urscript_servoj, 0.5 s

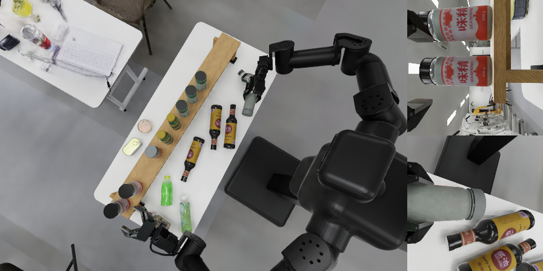R joints -29 -62 56 -91 -6 -4 66, 353 -260 67, -16 50 -85, 96 28 -1, 53. L joints -48 72 -98 -74 -90 51 -4, 559 525 234, 100 1 0, -1 100 0, 86. Camera 397 176 1124, 7 -12 -99, -86 -51 0
servoj([-0.5050, -1.0743, 0.9703, -1.5900, -0.0960, -0.0654, 1.1556]) # right
rq_move(128) # right
servoj([-0.8416, 1.2510, -1.7038, -1.2850, -1.5676, 0.8835, -0.0700]) # left
rq_move(49) # left

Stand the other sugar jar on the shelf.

servoj([-0.5146, -1.1044, 0.9558, -1.6372, -0.1163, -0.0413, 1.1675]) # right
rq_move(177) # right
rq_move(50) # left
